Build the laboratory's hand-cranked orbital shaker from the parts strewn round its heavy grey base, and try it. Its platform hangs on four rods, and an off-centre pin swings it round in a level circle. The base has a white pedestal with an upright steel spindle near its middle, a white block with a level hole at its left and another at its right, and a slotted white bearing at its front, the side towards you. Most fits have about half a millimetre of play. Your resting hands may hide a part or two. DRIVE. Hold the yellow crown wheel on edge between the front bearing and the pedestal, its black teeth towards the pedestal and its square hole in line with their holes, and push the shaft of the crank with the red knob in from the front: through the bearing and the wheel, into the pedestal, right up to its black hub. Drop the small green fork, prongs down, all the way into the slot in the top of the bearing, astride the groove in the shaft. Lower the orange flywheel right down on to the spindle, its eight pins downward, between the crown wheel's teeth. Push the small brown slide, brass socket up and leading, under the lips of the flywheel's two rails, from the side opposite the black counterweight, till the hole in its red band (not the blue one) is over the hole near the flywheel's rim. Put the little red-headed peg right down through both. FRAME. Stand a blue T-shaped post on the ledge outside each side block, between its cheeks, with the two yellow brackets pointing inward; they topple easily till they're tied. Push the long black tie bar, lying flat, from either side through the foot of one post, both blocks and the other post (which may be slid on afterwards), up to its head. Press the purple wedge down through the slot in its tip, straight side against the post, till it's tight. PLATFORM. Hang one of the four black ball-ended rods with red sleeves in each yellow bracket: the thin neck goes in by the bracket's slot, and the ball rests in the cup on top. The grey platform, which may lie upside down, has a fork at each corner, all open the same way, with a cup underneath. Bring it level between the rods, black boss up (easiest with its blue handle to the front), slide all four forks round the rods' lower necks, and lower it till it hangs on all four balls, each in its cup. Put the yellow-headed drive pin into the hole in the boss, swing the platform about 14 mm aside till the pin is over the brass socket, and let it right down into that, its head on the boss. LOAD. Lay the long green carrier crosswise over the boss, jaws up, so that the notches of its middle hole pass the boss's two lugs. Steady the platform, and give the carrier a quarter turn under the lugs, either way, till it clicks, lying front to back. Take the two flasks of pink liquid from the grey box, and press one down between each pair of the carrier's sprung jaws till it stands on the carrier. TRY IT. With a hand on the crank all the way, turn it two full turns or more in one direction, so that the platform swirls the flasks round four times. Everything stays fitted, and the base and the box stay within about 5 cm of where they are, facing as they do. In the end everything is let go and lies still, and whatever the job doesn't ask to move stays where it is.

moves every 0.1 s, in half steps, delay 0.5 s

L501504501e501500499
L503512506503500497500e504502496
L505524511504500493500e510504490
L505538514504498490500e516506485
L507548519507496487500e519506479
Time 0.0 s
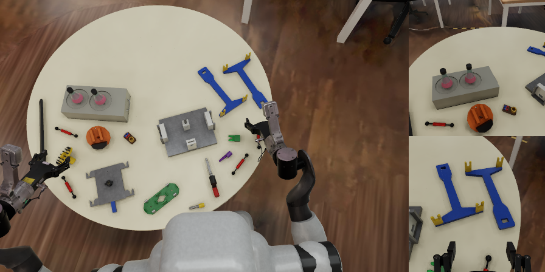C571 R546760362480556580597498526071e583755240 L384731318520558579597501474071e400737207

L505554520509492483500e523508475
L502562520510486479500e527508471
L495564518512480475500e530506468
L490570513510474471500e532504467
L479578504508468468500e532504467
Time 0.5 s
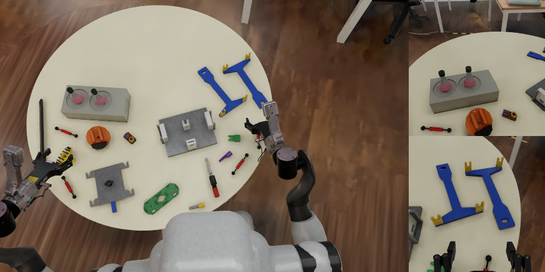C571 R546760362480556580597498526071e583755240 L385736321522553582597498475071e402738205

L470584495506462466500e532502467
L462592484501458466500e533500468
L461598474498456466500e530498471
L461596465494458467500e527498474
L467596457491462470500e525496476
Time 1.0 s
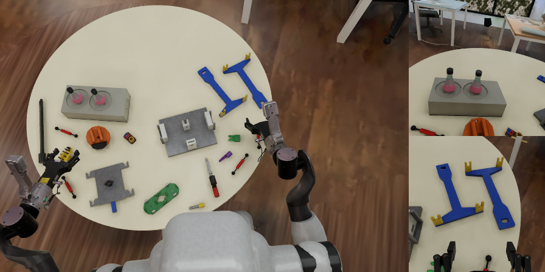C571 R546760362480556580597498526071e583755240 L383749327517538591597480491071e409739198

L473582457491466476500e522496479
L482568461492474483500e517496483
L491542476495486489500e510498490
L497520489497494494500e504500496
L500506497
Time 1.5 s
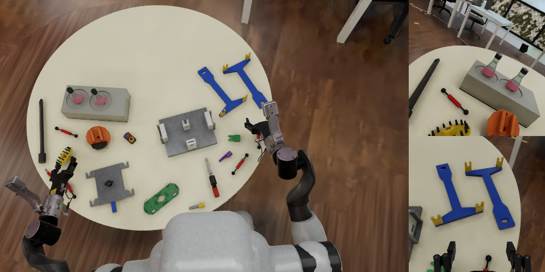C571 R546760362480556580597498526071e583755240 L373770322492536593584453525071e416739191

L501504499
hold
hold
L498506510500500500465
L498510521500500500465
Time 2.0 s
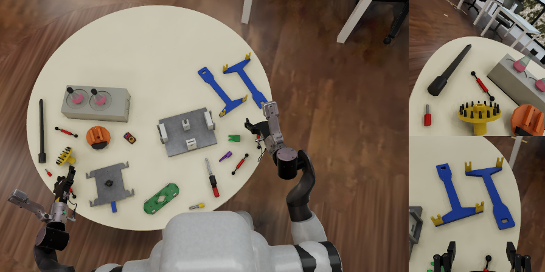C571 R546760362480556580597498526071e583755240 L369781316482542589573445540071e419739189

L495510524500500500475
L495508524501500501493
L495510524
L497510525
L497504517
L495504515
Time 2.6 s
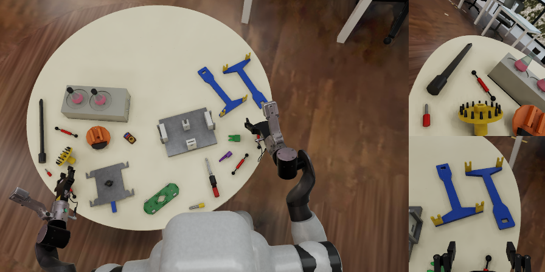C571 R546760362480556580597498526071e583755240 L369783318482542589573445541040e418739190

L495506515
L495506515
L495506515
L496504513
L497504511
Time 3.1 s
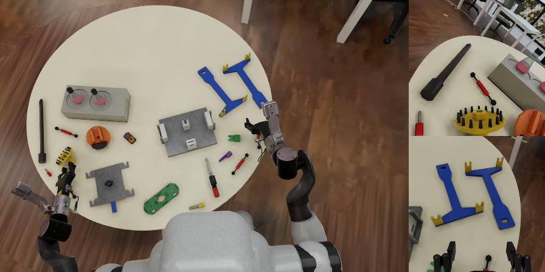C571 R546760362480556580597498526071e583755240 L368785323482542589573445540036e416742195

L497504511
L497504511
L497502511
L498504510
L498504510
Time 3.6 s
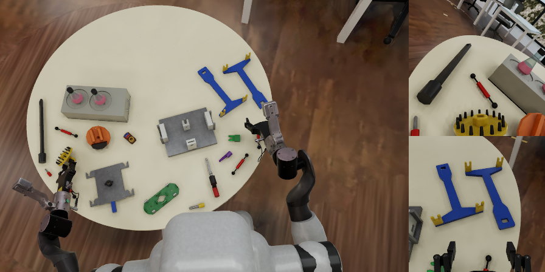C571 R546760362480556580597498526071e583755240 L368786326482542589573445540036e415743198

L498502507
L497502508499500501500
L497502508
L498502510
L498504510
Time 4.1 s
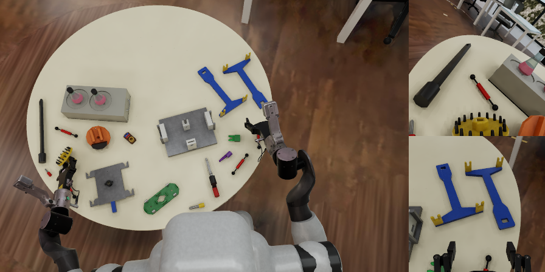C571 R546760362480556580597498526071e583755240 L367787329482542589573445540036e415744200

L497506508
L497504508
L498502507
L500500506
hold
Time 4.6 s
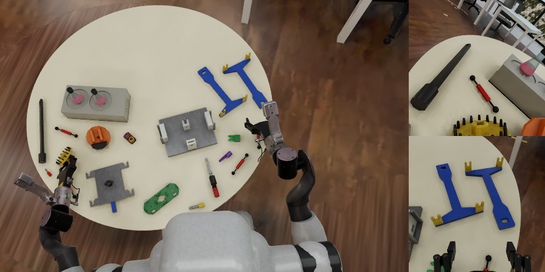C571 R546760362480556580597498526071e583755240 L367788331482542589573446541036e414744202

hold
hold
hold
L499500501499500501464
L499500501500500500464
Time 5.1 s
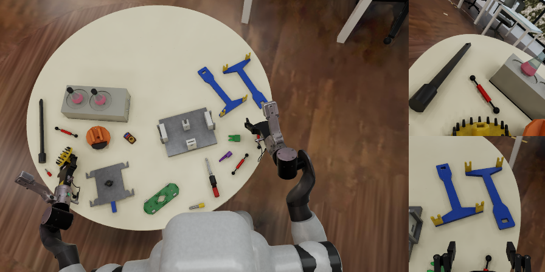C571 R546760362480556580597498526071e583755240 L367789332482542589573446541036e414745203

L500498500500500500477
L500498500500500500478
L500498500500500500478
L500486500
L500474500
L500466500
L500466500
L499466499
L499466499
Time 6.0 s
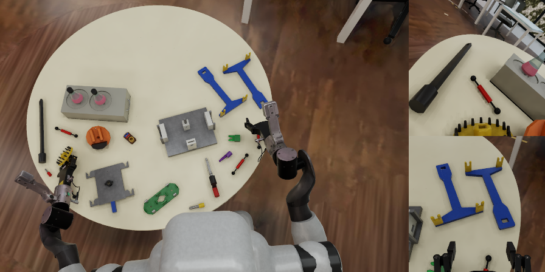C571 R546760362480556580597498526071e583755240 L367789332482543589574446541024e413745203

L499468499
L500468500
L500478500
L500490500
hold
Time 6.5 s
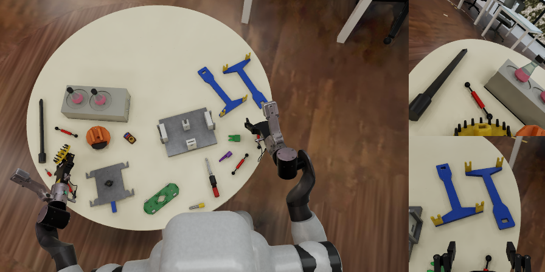C571 R546760362480556580597498526071e583755240 L367782332482543589574446541024e413744202

hold
L525492515504504496490e500502503
L595474553510518485490e497506517
L690446594518536472490e492512535
L769414610522552462490e488516551
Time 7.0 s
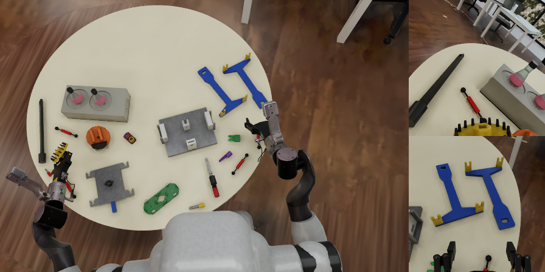C571 R546760362480556580597498526071e583755240 L367777332482542589574446541024e412744203

L815392588522562457490e486514561
L697428544513538476490e492508538
L691426517510540476490e492506538
L724412496509548469490e489506544
L734400478510552471490e491504545
L643438476506534483490e492502530
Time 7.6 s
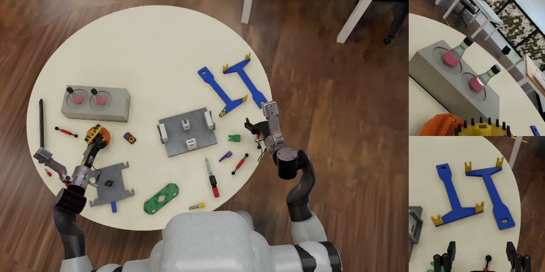C571 R546760362480556580597498526071e583755240 L408765349515532594566427514024e411745208

L558474488503514494490e497500514
L514492497
L504496499
hold
hold
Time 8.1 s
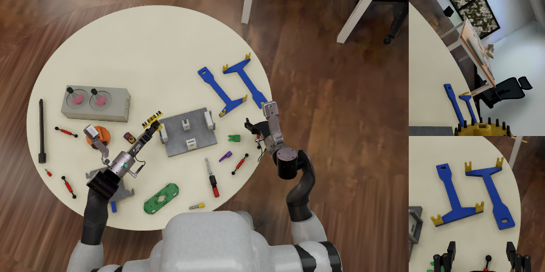C571 R546760362480556580597498526071e583755240 L462744350557515581545412485024e409747218

hold
L511502500497504497490e497500508
L537514504492514491490e490498529
L565530507483526486490e479494556
L583542506475534483490e473486579
L581548506471536484490e467476590
L564552506469534488490e467468593
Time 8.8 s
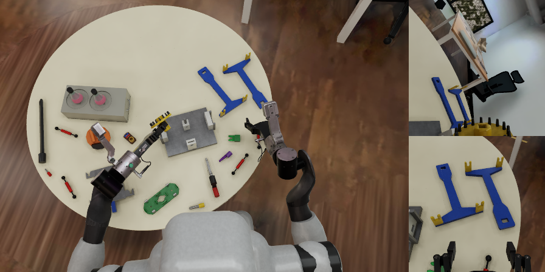C571 R546760362480556580597498526071e583755240 L465743349559514580543411484024e407747222

L537550509470530492490e467460587
L511542512473522495490e472458574
L494532514479512498490e478462555
L491520511487506501490e485474534
L494508506e494488514
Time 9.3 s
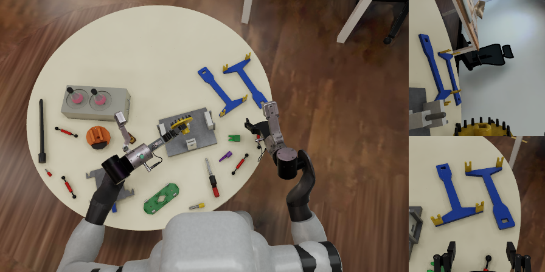C571 R546760362480556580597498526071e583755240 L482752350578518559527404494024e403744235

hold
hold
hold
hold
R497500500e501500501
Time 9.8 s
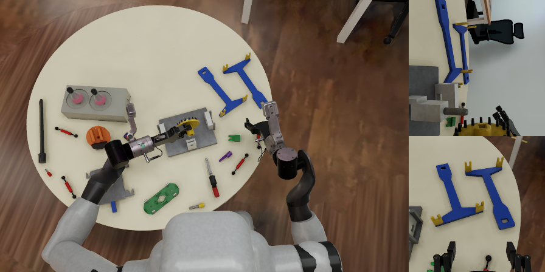C571 R546760362480556580597498526071e583755240 L484761352586525544524403508024e397736249

R490498498500498503500e504498501
R479496495500494506500e510496502
R470494495500492508500e515494505
R462494492500490511500e520492506
R456494489498490513500e524490508
R454496484497488514500e528488509
R448494478495488515500e531486509
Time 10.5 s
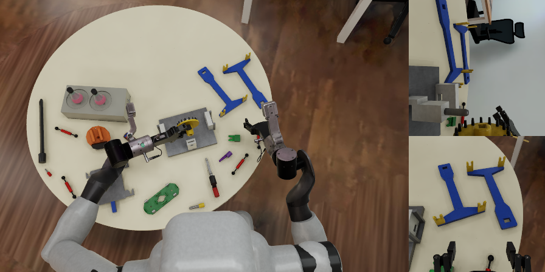C571 R545760361478556580596500527071e584755240 L484761352586525544524403508024e397736250

R447498473491488517500e532484511
R445500469490486518500e535482513
R450504465487488518500e537480512
R451510458481490518500e537478512
R454512452478490518500e538476513
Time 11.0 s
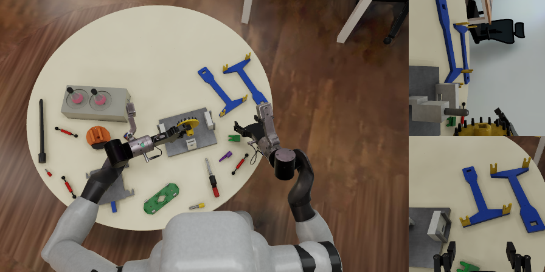C571 R534759358464555576593512535071e589752241 L484761352586525544524403508024e397736250

R460516450477492517500e538474511
R467522446473494515500e538472511
R471526441469496514500e538472511
R479526440467498512500e535470511
R484528437467498509500e534470509
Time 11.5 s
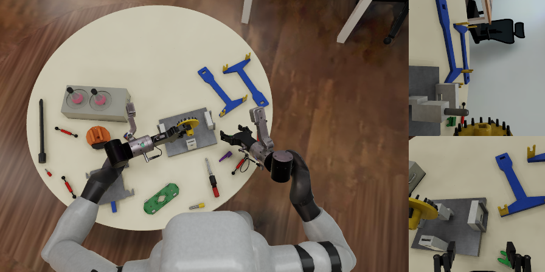C571 R520761348447556563585534541071e598748244 L484761352586525544524403508024e397736250

R490530438466498508500e531470509
R494530436465500506500e528472509
R500530439466500502500e527472508
R503528439467500501500e525474509
R505524445469502499500e521474507
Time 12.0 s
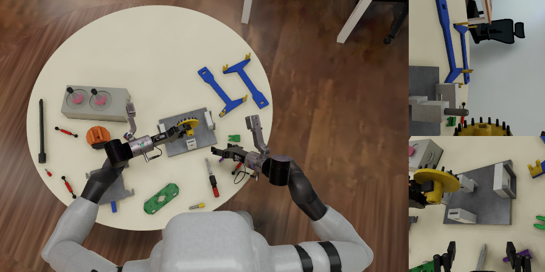C571 R512767333436563545577556531071e607741247 L484761352586525544524403508024e397736250

R507522449472502499500e518478507
R507516458477502500500e515480505
R508514465482500498500e513484504
R506510472486500497500e508488503
R505506485490500498500e506494503
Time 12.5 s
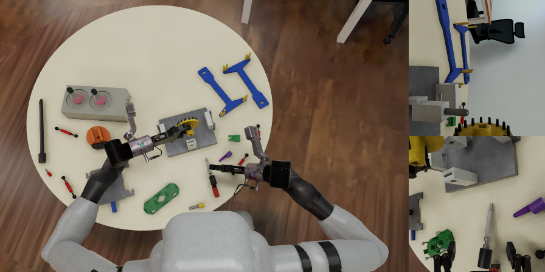C571 R511774317433570524574567511071e613734248 L484761352586525544524403508024e397736250

R500500494e501496501
hold
hold
hold
hold
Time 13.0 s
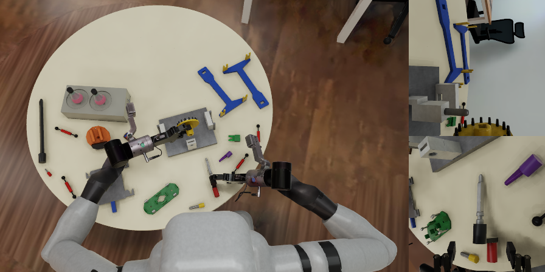C571 R512778307434574511574567498071e616731249 L484761352586525544524403508024e397736250

R489518505e487516501
R459550509e457548508
R445554506497500500500e447556512
R462528498e467532509
R486504503
R497500503
hold
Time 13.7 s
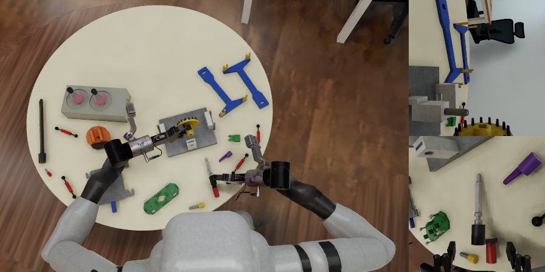C571 R510781308434575511575566498071e615732250 L484761352586525544524403508024e397736250

hold
R499500501501502501460
R499500501501502501460
R499500499500500500460
R499498499500500500460
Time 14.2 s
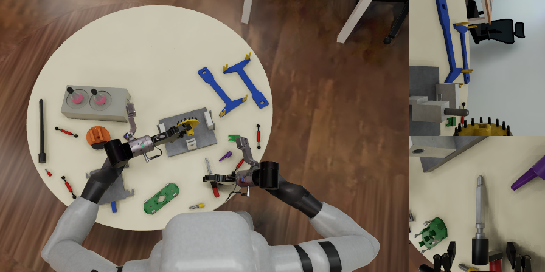C571 R505786308434575510575566497071e609738251 L484761352586525544524403508024e397736250

R499498499500500500471
R500500500500500500480
R500500500500500500480
R500500500500500500480
R500452500
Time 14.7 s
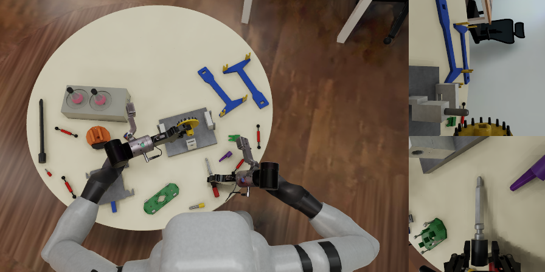C571 R504786308434574510575567497022e609738251 L484761352586525544524403508024e397736250

R500404500
R498422507
R498470507
R501496501
hold
hold
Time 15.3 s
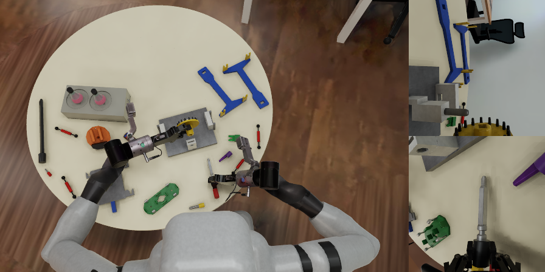C571 R505781308434575509575566495022e610738252 L484761352586525544524403508024e397736250

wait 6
R494500500e500500503
R484500501501500504490e501496510
R473502501501500510490e505490517
R466508502503500511490e508484523
R462512503504500513490e508480531
R460514505504500516490e511476534
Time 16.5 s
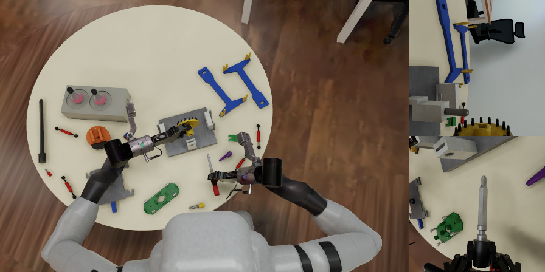C571 R504774309434575510575566497022e611736255 L484761352586525544524403508024e397736250

R466518511507500516490e512472536
R473520512510500516490e512468536
R483520511512500516490e513464534
R493520513514500514490e515464530
R503518511515500513490e514464526
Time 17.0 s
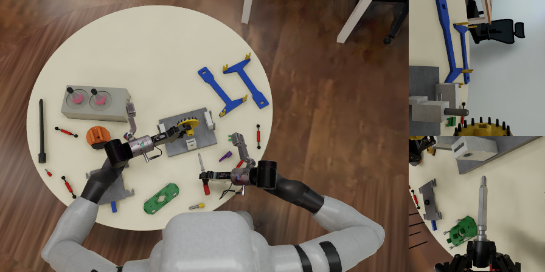C571 R496774309426566513566575498022e612733260 L484761352586525544524403508024e397736250

R508516509517500512490e512466521
R514514506514498509490e511470517
R516512502513496507490e508474514
R514508503511498506490e507480510
R511508500e504488504
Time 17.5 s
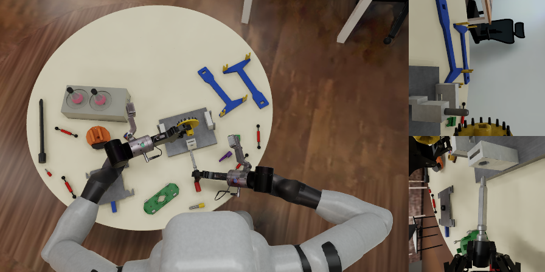C571 R489777313415550520552585507022e616724268 L484761352586525544524403508024e397736250

R506506500e501496501
R503504500
R501504501
R501504501
hold
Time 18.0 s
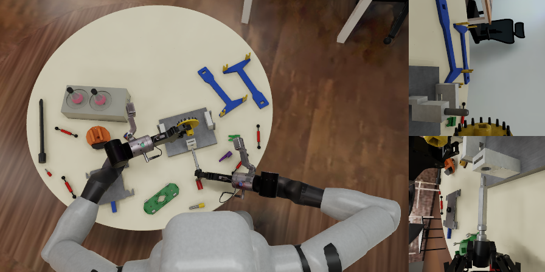C571 R492778313412541523545588516022e618718271 L484761352586525544524403508024e397736250

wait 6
L497512503500500500508
L496522504
L496530504
L499520501
L500520500
L501522499
L503526497
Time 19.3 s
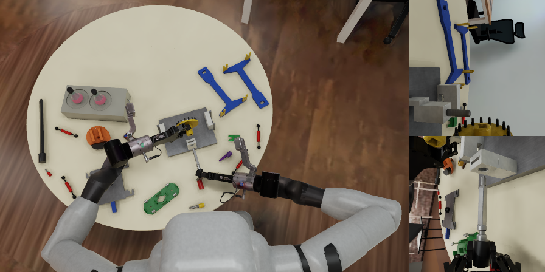C571 R492779314412542524546587517022e618718271 L483763352586525544524403508024e397736250

L503524497
L504516499
L504514499
L503516497
L503518497
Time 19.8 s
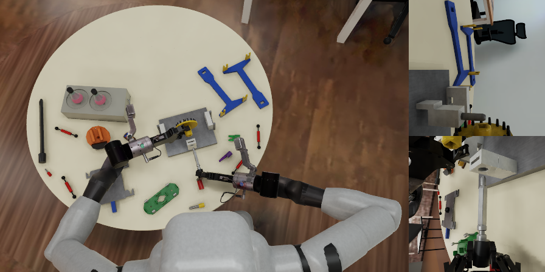C571 R492779314412542524546587517022e618718271 L483767353586525544524403508024e399737250

L503518497
L503512497
L500516497
L500516497
L501514499
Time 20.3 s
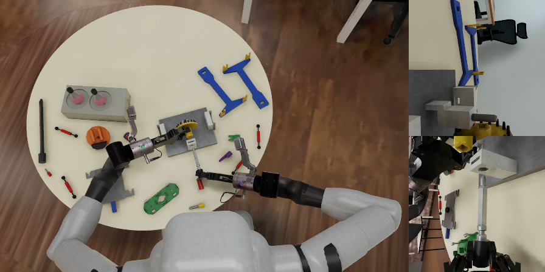C571 R492779314412542524546587517022e618718271 L483771353586525544524403508024e400738251

L504512499
L503512500
L501510499
L501512499
L501512499
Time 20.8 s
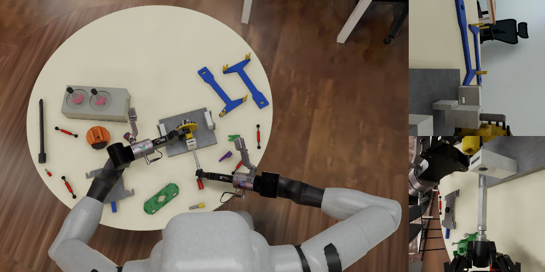C571 R492779314412542524546587517022e618718271 L483774353586525544524403508024e401739251

L501512499
L501512499
L501512499
L501512499
L503508500
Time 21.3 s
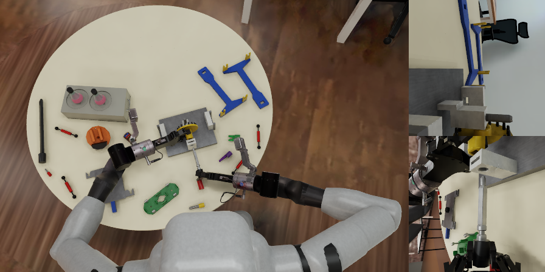C571 R492779314412542524546587517022e618718271 L483776353586525544524403508024e401739251

L501506499
hold
hold
hold
hold
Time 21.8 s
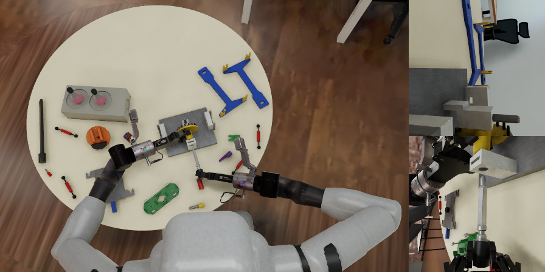C571 R492779314412542524546587517022e618718271 L483778353586525544524403508024e402740251

R496500510499498501490 L503502500
R494500520 L504502499
R495498518
R495496518
R494498520
R494498523
R495500518
R495500518
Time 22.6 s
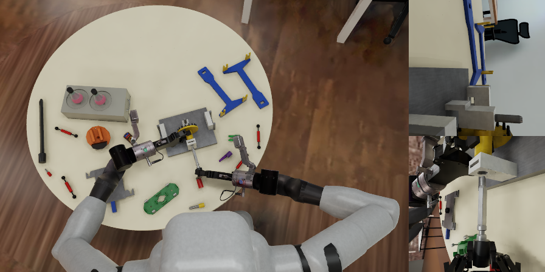C571 R492779316412541523545588517022e617719272 L483779353586525544524403508024e402740251

R497498517
R497498514
R497498511
R497500511
R497498511
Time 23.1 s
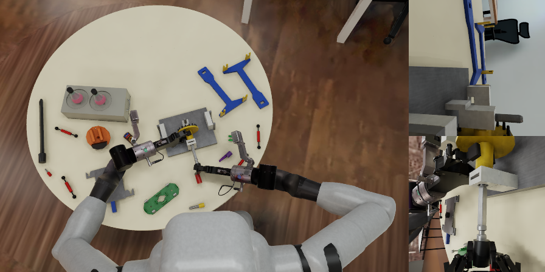C571 R490779320412541522545588517022e616720274 L483779353586525544524403508024e402740251

R497498511
R497498511
R497498511
R498498507
R498498507
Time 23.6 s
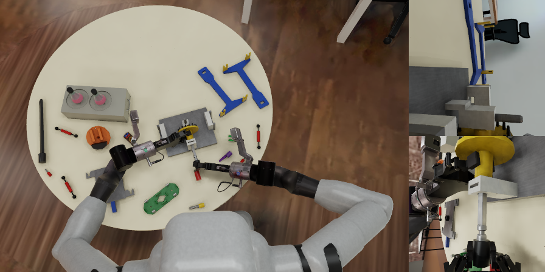C571 R489779323412541522545588517022e614720276 L483779353586525544524403508024e402740251

R497498508
R497498511
R497498508
R497498508
R496498510
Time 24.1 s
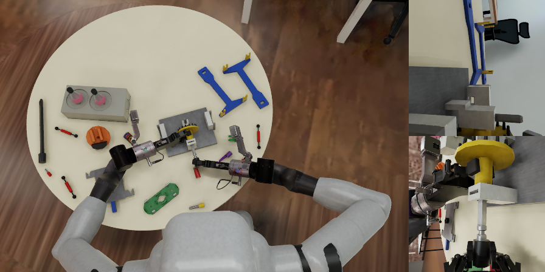C571 R489779324412541522545588517022e613721276 L483779353586525544524403508024e402740251

R497496511
R497496508
R499498504
hold
hold
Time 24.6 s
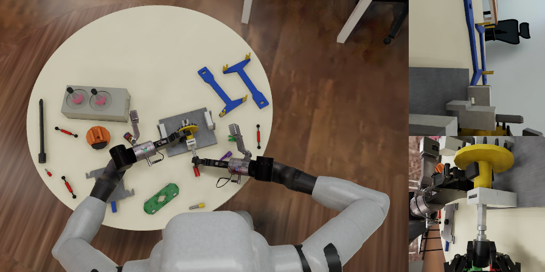C571 R488779326412541522545588517022e613721277 L483779353586525544524403508024e402740251

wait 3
R498498507499498501490
R497498511 L499500501
R494498514
R496498510
R496498510
R496498510
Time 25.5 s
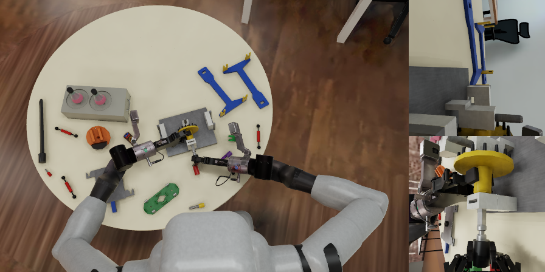C571 R488779328412541522545588516022e612721278 L483779353586525544524403508024e402740251

R497498511
R497498511499500499490
R496496513
R495496515
R497496517
